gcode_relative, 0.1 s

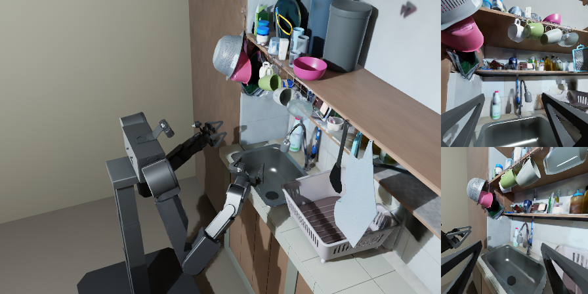R 512 -192 459, 70 63 33, 67 -75 0, 99. L 532 157 423, 84 -22 50, -25 -97 -1, 99. Base. Camera -176 -1457 1518, 33 76 -56, 92 -40 0

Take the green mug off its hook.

M100 (base) 4.8 0.5 0.0
